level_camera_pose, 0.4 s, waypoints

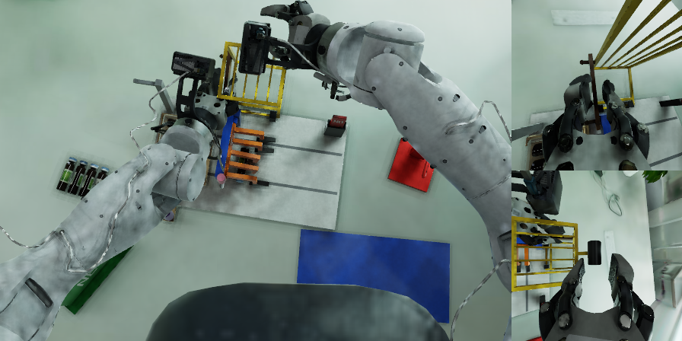R 23 766 423, -61 58 54, 14 -59 80, 41. L -56 935 403, 34 43 84, 94 -20 -27, 16. Camera 1028, 0 97 24, 100 0 0
R506691356439558554514441580041 L486734351534543584594480473016

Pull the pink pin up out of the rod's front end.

R506691355439558554514441580046 L484737350532546583595481474017
